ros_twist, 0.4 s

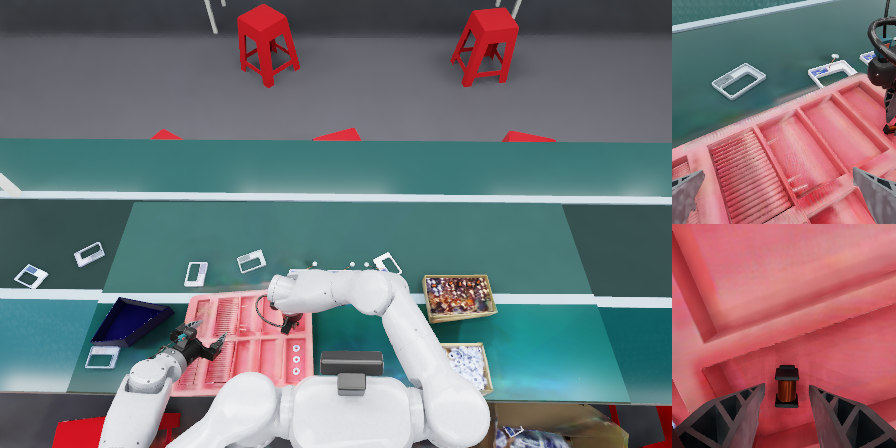R 324 175 31, -1 0 -100, 96 -29 -1, 24. L 248 399 177, 74 -31 -60, -39 -92 -1, 83. Camera -97 19 1319, 53 2 -85, 2 -100 -1

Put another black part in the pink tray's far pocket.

right_twist: {linear: {x: 0.003, y: -0.003, z: 0.057}, angular: {x: 0.00, y: 0.00, z: 0.00}}
right_gripper: {position: 0.025}
left_twist: {linear: {x: 0.000, y: 0.000, z: 0.000}, angular: {x: 0.00, y: 0.00, z: 0.00}}
left_gripper: {position: 0.083}
